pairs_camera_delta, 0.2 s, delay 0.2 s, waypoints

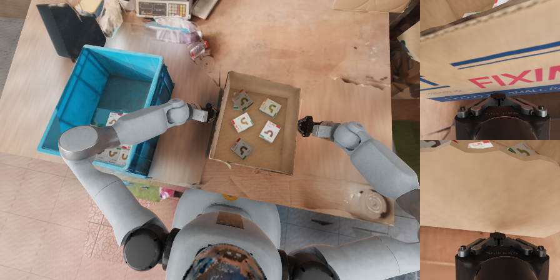R 386 -81 1021, -39 -21 90, 8 -98 -20, 0. L 59 -131 1061, 64 -6 76, -18 96 23, 0. Camera 1059, -7 -27 -96

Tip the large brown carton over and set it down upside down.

R: position x=-27 y=-105 z=-34 rotation rx=+13.9 ry=-0.9 rz=-4.4 | L: position x=+18 y=-94 z=-42 rotation rx=+12.7 ry=+5.5 rz=-1.2 grip=+1
